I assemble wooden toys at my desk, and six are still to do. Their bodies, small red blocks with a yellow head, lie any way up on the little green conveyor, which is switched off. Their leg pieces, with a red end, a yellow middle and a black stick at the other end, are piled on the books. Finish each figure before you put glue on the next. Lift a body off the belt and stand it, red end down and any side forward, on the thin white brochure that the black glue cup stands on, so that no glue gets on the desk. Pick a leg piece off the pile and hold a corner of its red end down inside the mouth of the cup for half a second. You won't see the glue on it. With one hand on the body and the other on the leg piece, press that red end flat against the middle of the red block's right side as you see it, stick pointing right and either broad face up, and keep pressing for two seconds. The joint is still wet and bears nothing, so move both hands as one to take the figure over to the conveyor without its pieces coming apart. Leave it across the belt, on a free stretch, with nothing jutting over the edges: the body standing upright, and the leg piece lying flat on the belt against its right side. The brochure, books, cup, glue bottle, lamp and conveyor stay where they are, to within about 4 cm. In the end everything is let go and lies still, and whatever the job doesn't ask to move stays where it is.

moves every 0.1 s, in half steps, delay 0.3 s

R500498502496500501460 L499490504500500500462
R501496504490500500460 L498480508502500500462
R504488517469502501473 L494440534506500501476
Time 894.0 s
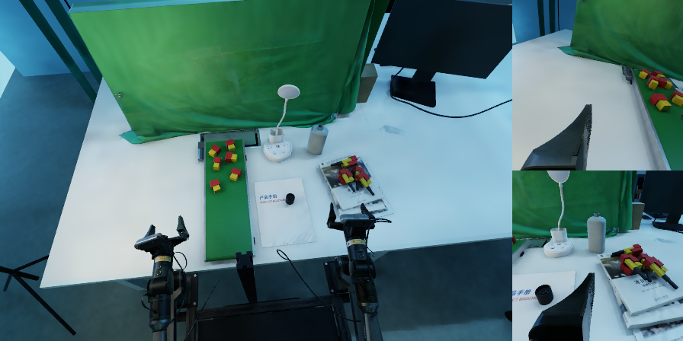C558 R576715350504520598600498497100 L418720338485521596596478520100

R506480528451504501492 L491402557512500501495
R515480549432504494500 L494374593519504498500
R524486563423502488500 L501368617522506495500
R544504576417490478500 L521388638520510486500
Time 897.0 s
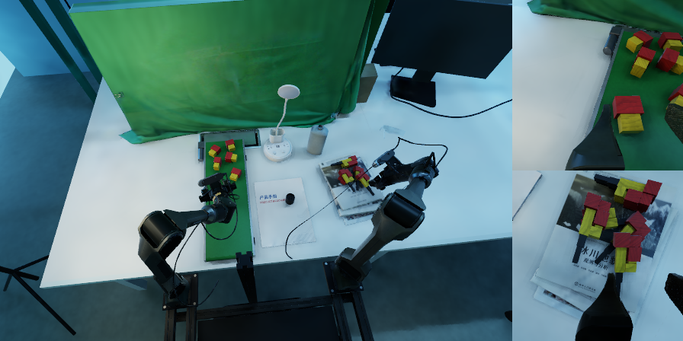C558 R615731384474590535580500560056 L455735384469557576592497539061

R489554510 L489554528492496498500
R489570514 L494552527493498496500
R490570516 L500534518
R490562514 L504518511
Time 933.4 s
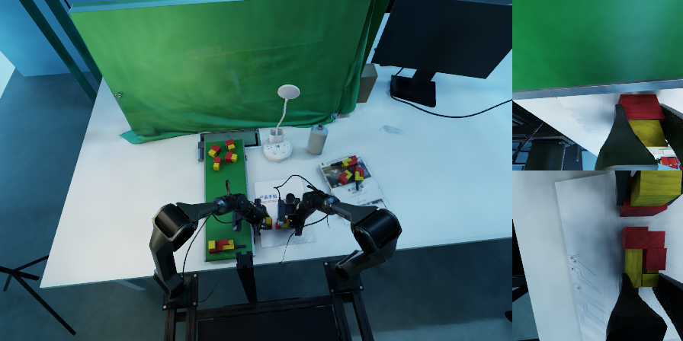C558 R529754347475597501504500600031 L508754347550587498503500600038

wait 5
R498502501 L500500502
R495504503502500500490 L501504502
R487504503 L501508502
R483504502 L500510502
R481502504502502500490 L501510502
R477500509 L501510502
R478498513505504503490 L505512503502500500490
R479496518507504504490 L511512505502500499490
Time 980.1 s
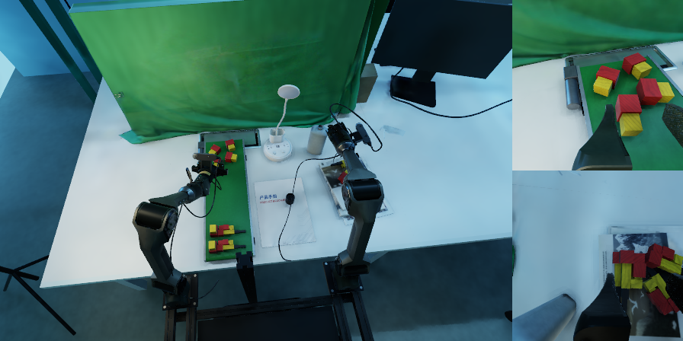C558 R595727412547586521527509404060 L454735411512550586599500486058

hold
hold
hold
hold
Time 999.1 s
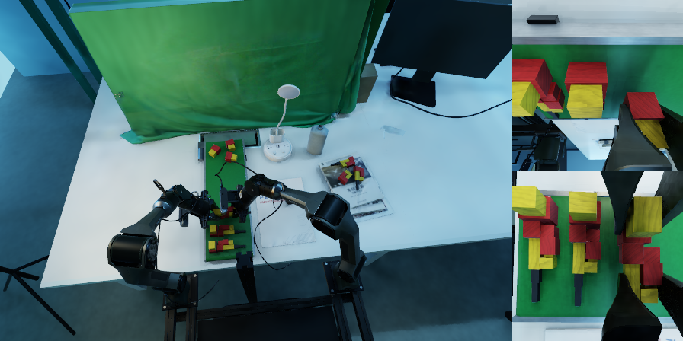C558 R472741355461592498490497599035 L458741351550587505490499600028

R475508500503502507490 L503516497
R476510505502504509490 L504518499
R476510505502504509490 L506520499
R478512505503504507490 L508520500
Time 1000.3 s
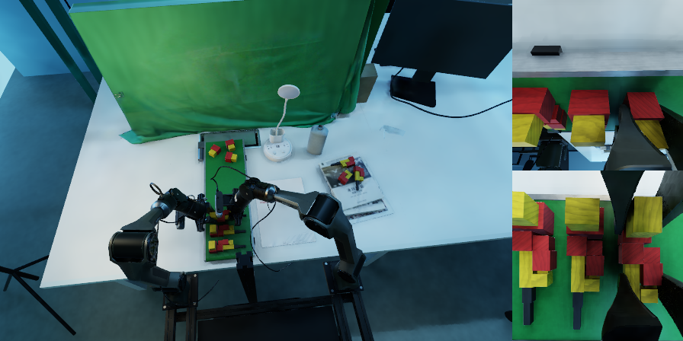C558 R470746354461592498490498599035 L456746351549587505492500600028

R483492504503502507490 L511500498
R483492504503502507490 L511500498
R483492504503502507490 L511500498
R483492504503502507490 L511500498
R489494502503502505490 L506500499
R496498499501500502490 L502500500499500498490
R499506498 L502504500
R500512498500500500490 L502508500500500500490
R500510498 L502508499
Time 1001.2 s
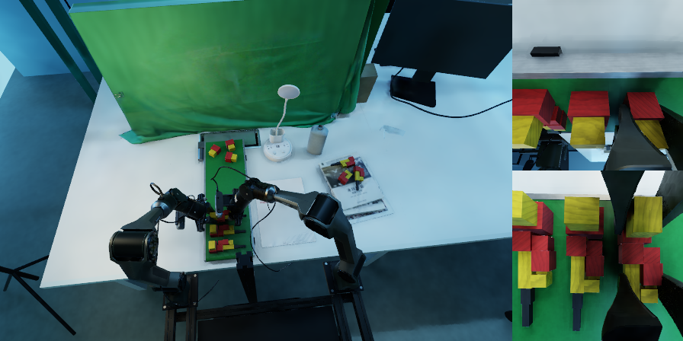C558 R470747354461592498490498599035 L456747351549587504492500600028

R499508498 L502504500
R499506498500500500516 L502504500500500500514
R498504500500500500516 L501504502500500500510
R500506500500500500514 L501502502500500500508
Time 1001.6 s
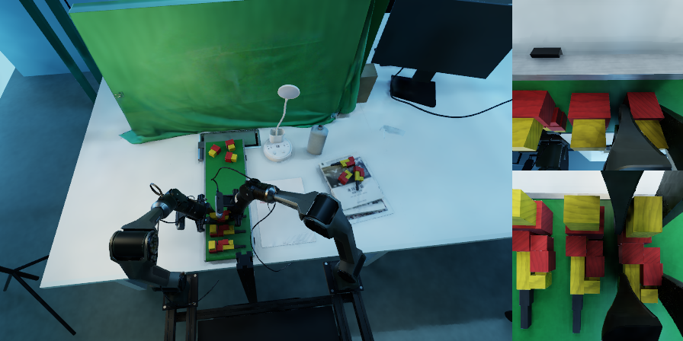C558 R470747354461592498490498600035 L456747350550587504491500600028

R504506499 L498504501
R506506499 L498504501
R506506499 L498504501
R506506499 L498504501
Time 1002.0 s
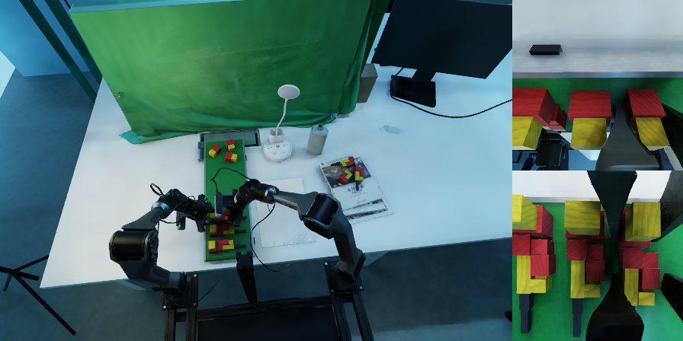C558 R469747354459591499491497600050 L456747350550586504491500600037

R504504499
R504504499 L498500501
R511476498 L487478501
R518450500 L480456499
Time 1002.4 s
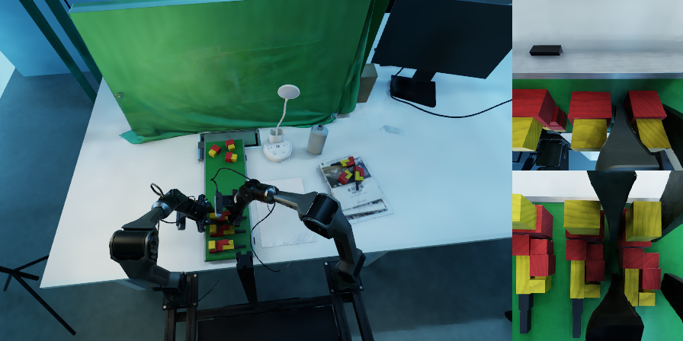C558 R469747354460591498490498600050 L456747350550586504491500600037

R522436501 L467422498
R523428507 L459396499
R536444537499512504500 L467414498
R550464565499524506500 L478440497500502500500
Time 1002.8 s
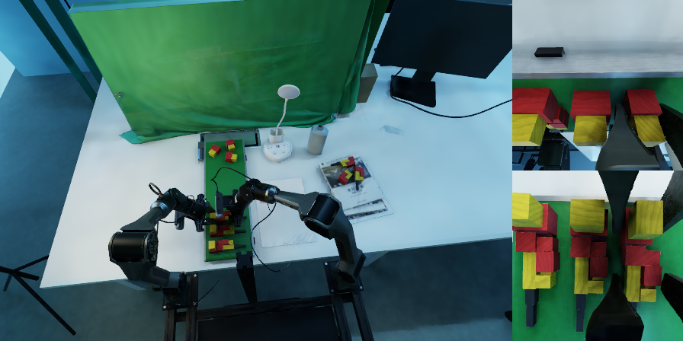C558 R470745352461592497489499599050 L455745350550587504492500600037

R580476597496538507511 L494466527518520500500
R602484615492546508511 L501476558539536499500
R619484621493552511505 L506478604567562504525
R628480621495554513500 L510482638587576506525
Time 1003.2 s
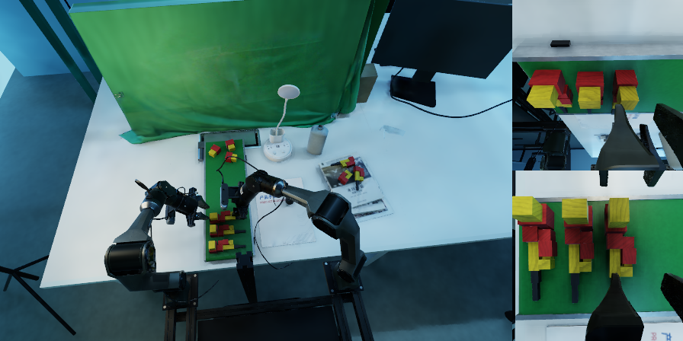C558 R476738359460591499496499600052 L450733351550586504493499600037

R634480610496554516500 L509482660602584514513
R639478601498556516500 L510482667606586519500
R647480590501556515500 L506484666608586530500
R651480583501556515500 L502484665608582538500
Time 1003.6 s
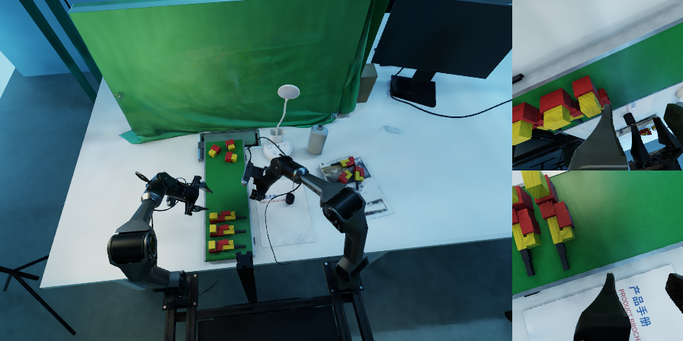C558 R499737380456590508529506595060 L451731370553583519532460586061

R658480572503558515500 L497488662608578548500
R662480563503558515500 L493488659606576554500
R667478548505560514500 L488494655604572564500
R670478538507560514500 L485496651602568572500
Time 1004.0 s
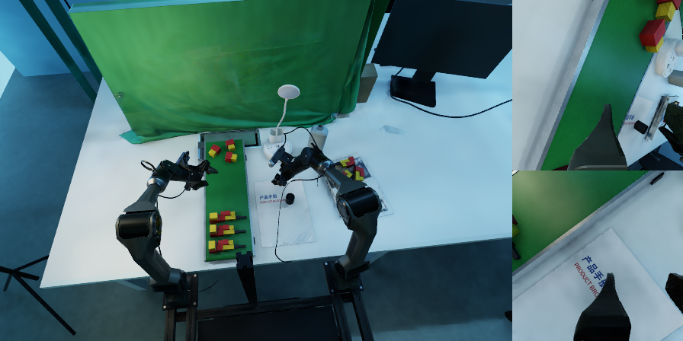C558 R521736392455587519554510583060 L452732392553576537567436537061

R673480525507560512500 L483500634592560573500
R673480516507560512500 L480502619582552571500
R675482500510562511500 L485496583556534550500
R675482490510564511500 L489490553535520533500
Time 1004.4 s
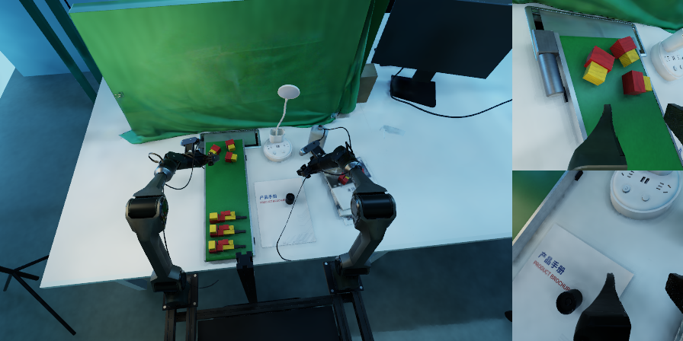C558 R549735400458584534578515560060 L450734416548568556588461472061

R672482475510564509500 L495484528519508515500
R671482464510564509500 L500480516511502505500
R654484456511560507500 L502480511508500500500
R637484452511554505500 L500482510
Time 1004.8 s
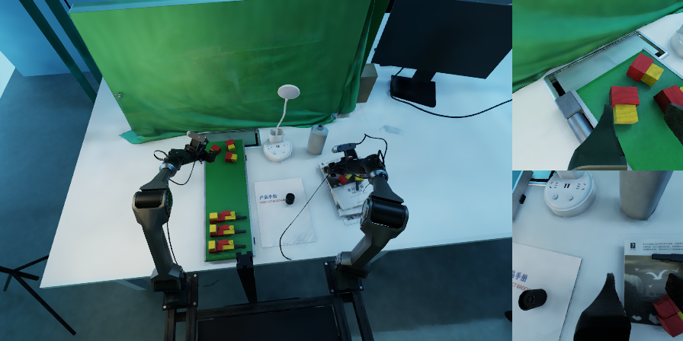C558 R578733399468580550594519530060 L448737428542563565585497447061

R591486464510536502500 L500482508
R555486478506522501500 L500484508
R525488491504510499500 L501486506
R511490498 L499488506
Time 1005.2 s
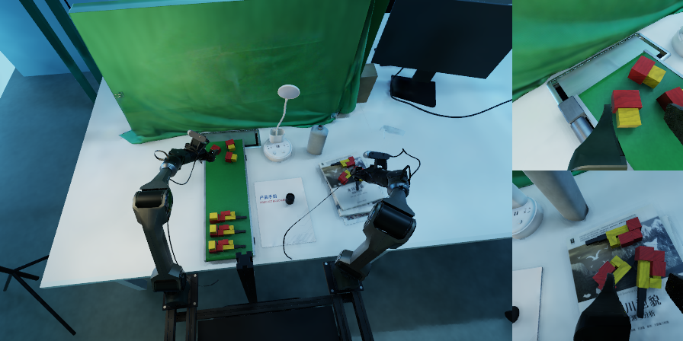C558 R603732392483577562597523499060 L448737429542562566585500447061

R504490499 L500492502
R504490501 L500494502
R504490501 L500496500
R504490501
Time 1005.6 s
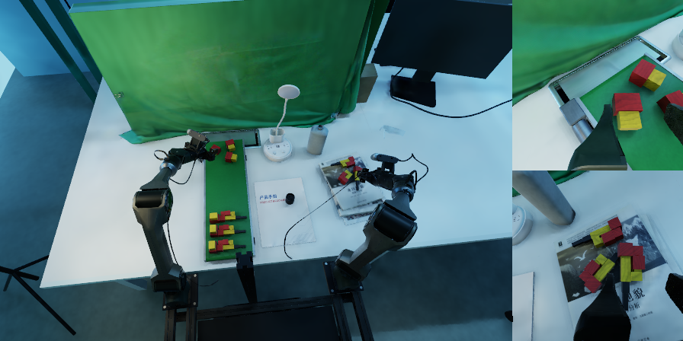C558 R607732390486576563597523493060 L448736430542561567585500447061

R504492501
R504494501
hold
hold
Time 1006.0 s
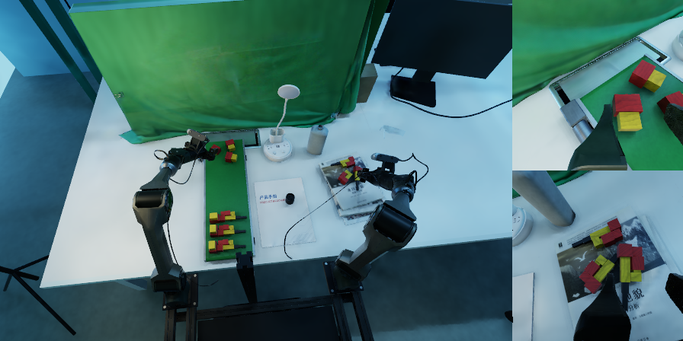C558 R607731390487576564597523493060 L448735430542560568585500447061

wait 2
R490500506500496500500
R481500510500492500500
R438500528496474499500
R397498545492458498500
R357502550488442497500
R333510545484434496500
R323516528483430494500
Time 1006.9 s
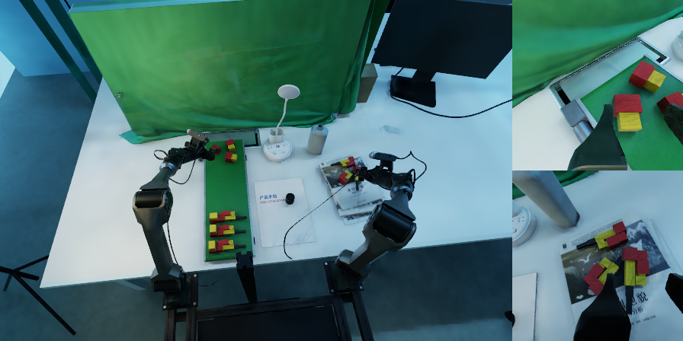C558 R603730393485575564598521498060 L448735430542560568585500447061

R319516517483430492500
R319518500482432490500
R319518490482432488500
R323518475483434484500
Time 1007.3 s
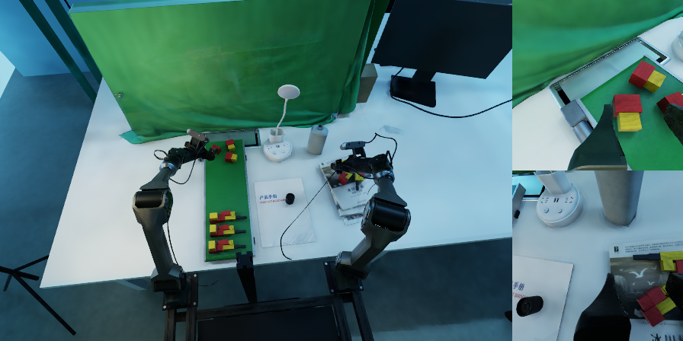C558 R577730401467579551593519531060 L448735430542560568585500447061

R326520463486434482500
R331520450486436480500
R335520440489436479500
R340520427491438475500
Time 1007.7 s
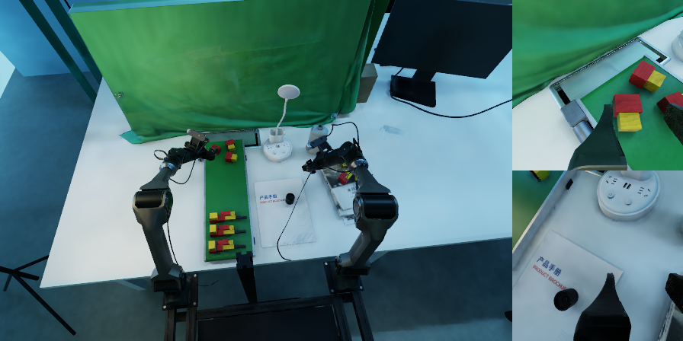C558 R547731401457585531577517562060 L448735430542560568585500447061

R347520418494440474500
R353520408496440474500
R359518401498442473500
R368518391502444474500
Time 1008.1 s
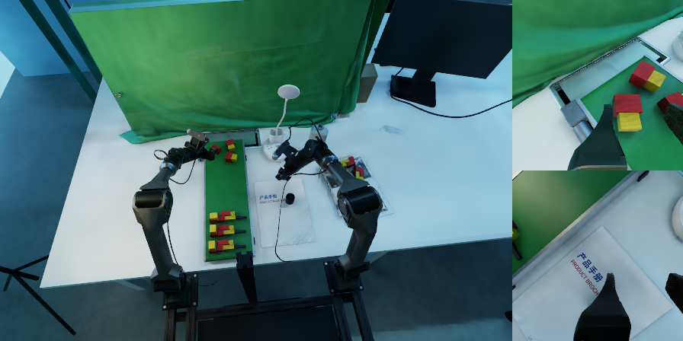C558 R519732392458590512552513585060 L448735430542560568585500447061

R373516384505446472500
R387516379508448473500
R396514377510450474500
R427512402509462480500
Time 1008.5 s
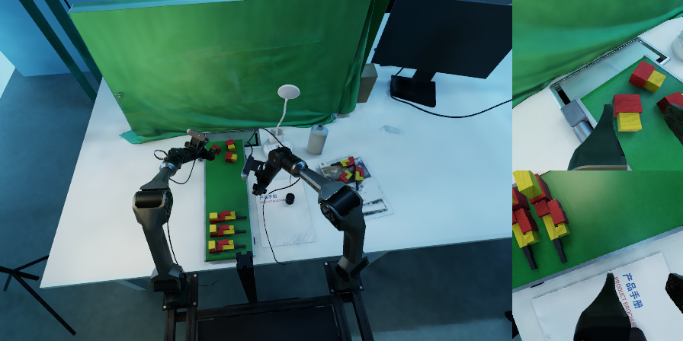C558 R494734376467594501523507597060 L448735430542560568585500447061

R451512429506472483500
R480510462503486488500
R495510486502494490500
R503510497502496492500
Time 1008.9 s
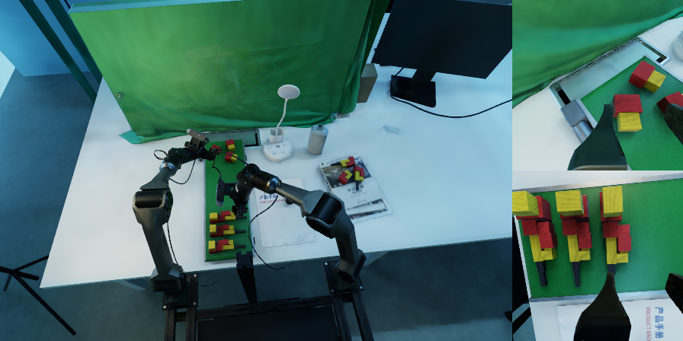C558 R477735356477597498497501600060 L448735430542560568585500447061

R504510499501498494500
R504508499
R504508499
R504508499
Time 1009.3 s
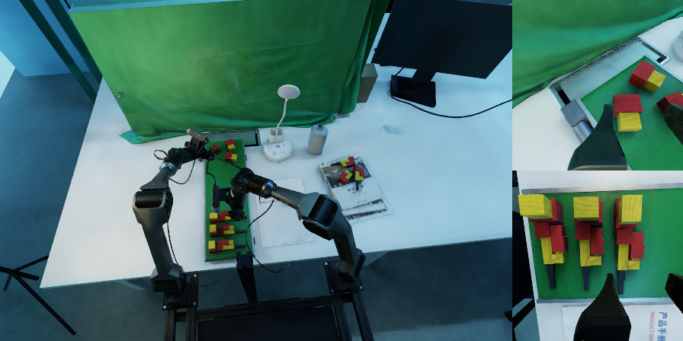C558 R475735354479598498494500600060 L448735430542560568585500447061

R502506499
hold
hold
hold
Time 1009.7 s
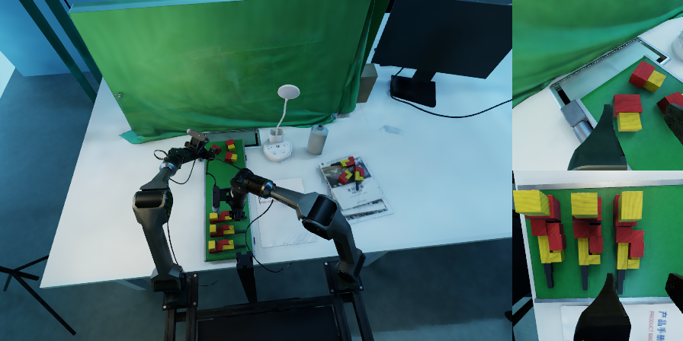C558 R475736354481598499494500600060 L448735430542560568585500447061

R498506500500500500488
R498514500500500500488
R496536499500498498494
R496558499
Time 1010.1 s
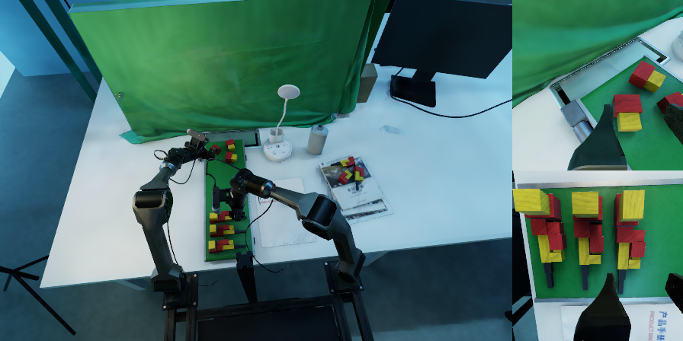C558 R475736354481598499493500600057 L448735430542560568585500447061

R492568500
R491568502
R491546502
R493526503
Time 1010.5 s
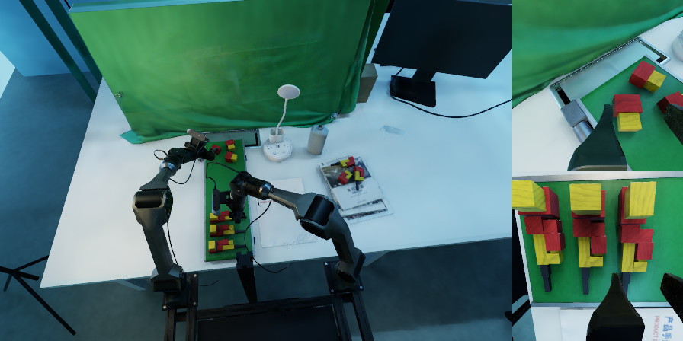C558 R475741353483599498493501600049 L448735430542560568585500447061

R496510501
R496504501
R498504501502498500493
R498502501502498500493
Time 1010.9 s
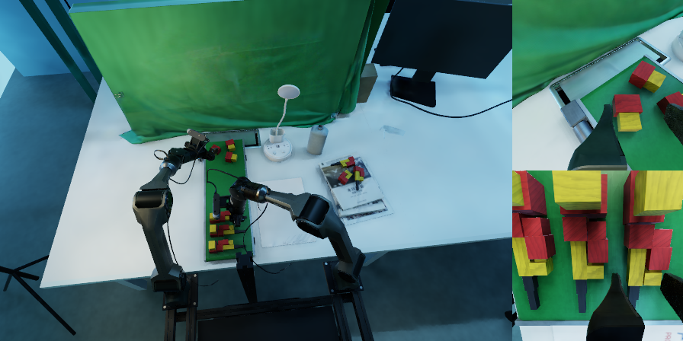C558 R475749353484599498493501600049 L448735430542560568585500447061

hold
hold
hold
hold
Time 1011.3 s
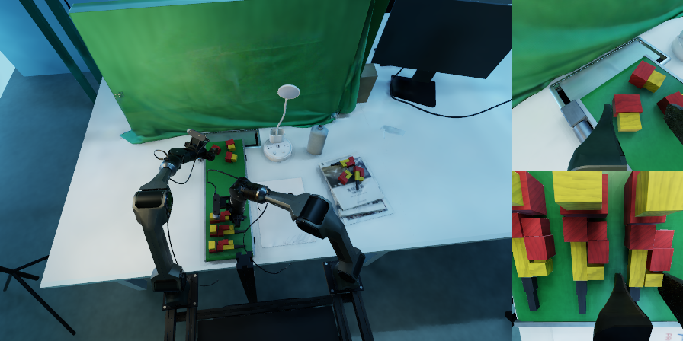C558 R475749353484599498493501600043 L448735430542560568585500447061

hold
hold
R500500498500500500460
R500502498500500500460
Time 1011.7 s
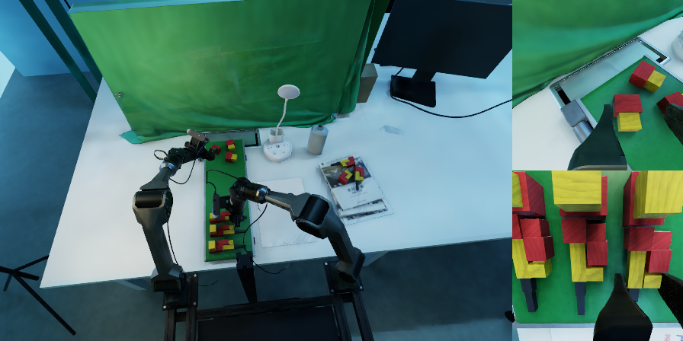C558 R474749353483599499493500600043 L448735430542560568585500447061

R500500498500500500470
R500500500500500500470
R500500500500500500470
hold
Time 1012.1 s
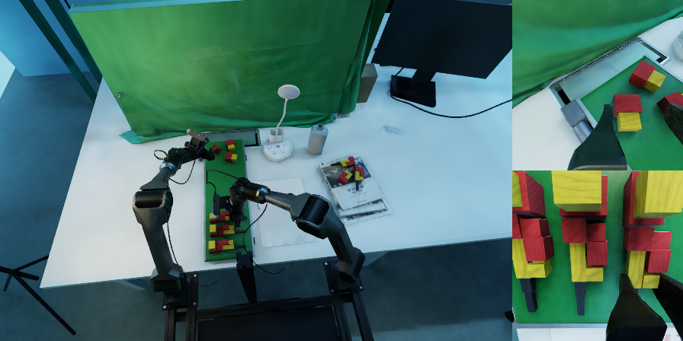C558 R474749353483599499493500600031 L448735430542560568585500447061

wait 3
R503500497
R503498495
R502498492498498500490
R498500491
R498500489
R498500491
R500500492
R500500492
R500500492
R500500492
R500500492
R499500494
hold
hold
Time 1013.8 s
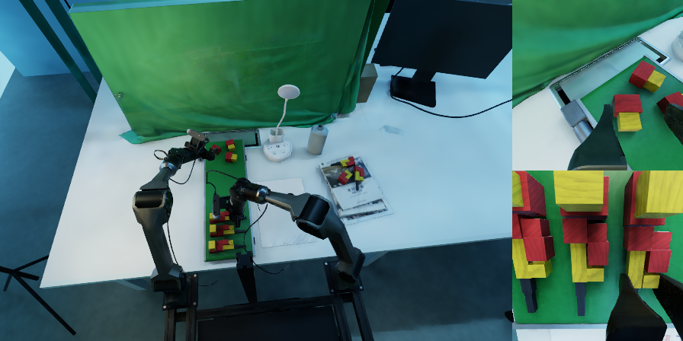C558 R474749353483598499492499600031 L448735430542560568585500447061

hold
R502500500500500500514 L500500500498500501493
R501500502500500500513 L502502500498500501493
R501500502500500500511 L504516507
L511530515
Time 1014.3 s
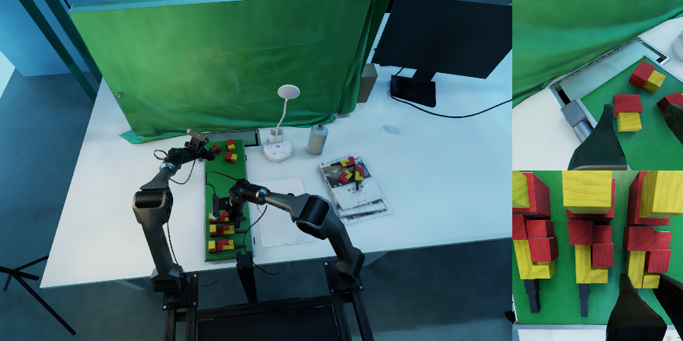C558 R474749352483599499491500600031 L448735430542560568585500447060

R501470502 L517548525
R504444501 L522564530
R512430509500504502500 L519556525
R516426518499508506500 L514540520
